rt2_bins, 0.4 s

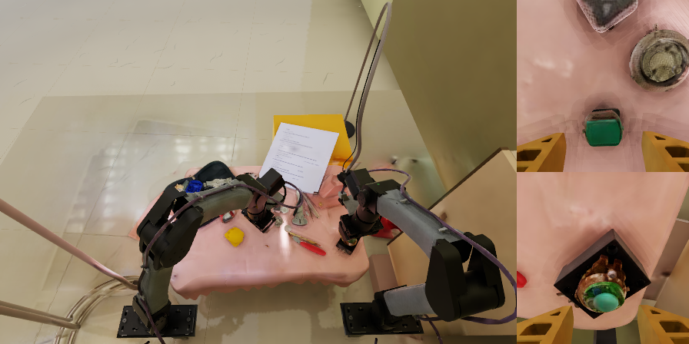R 220 -260 70, 0 0 -100, 23 -97 0, 38. L 288 22 26, 10 -10 -99, -70 -71 0, 45. Camera -114 20 894, 57 1 -82, -1 -100 -1

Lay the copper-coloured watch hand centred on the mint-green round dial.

0 128 160 134 128 127 149 151 120 147 162 131 131 128 129
